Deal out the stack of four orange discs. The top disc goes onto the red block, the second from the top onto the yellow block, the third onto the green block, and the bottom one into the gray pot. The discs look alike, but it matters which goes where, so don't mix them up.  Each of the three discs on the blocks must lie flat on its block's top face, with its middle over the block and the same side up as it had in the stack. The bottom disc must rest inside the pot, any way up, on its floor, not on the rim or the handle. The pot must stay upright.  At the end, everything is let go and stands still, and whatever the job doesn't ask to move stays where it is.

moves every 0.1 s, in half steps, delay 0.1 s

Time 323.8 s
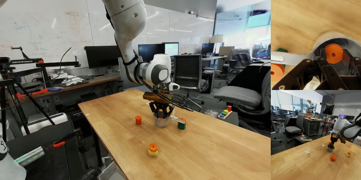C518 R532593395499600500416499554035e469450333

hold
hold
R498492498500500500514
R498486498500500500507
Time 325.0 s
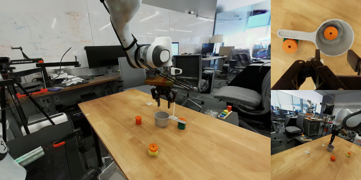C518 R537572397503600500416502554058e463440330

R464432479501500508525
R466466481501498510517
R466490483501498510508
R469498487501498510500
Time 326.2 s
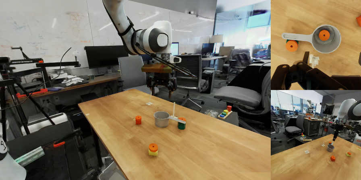C518 R532560395499600500416499554088e458431325

R502502502
R504502502
R504502502
R504502502
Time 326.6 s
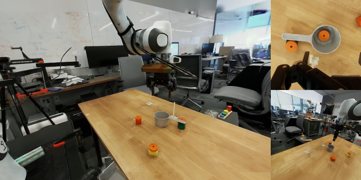C518 R532560395499600500416499554088e458431325

R504502502
R504502502
R504502502
R504502502
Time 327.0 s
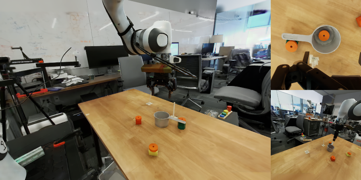C518 R532560395499600500416499554088e458431325

R504502502
R504502502
R504502502
R504502502
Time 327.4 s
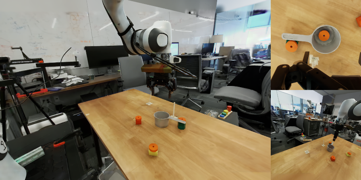C518 R532560395499600500416499554088e458431325

R504502502
R504502504
R504502504
R504502504
R502502504
done
